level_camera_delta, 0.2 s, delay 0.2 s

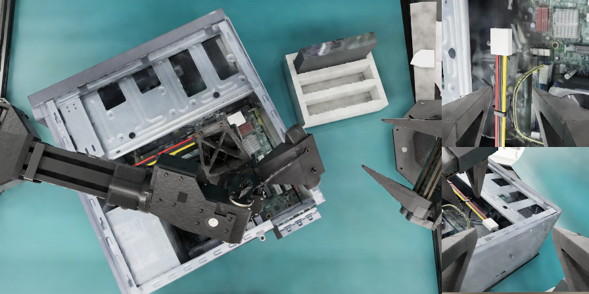R 228 516 96, -92 6 39, 34 -34 87, 63. L 20 614 116, 0 84 55, 39 50 -77, 30. Camera 795, 1 98 18, 100 -1 0

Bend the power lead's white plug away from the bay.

R500500500500500500500 L492526525500499500499
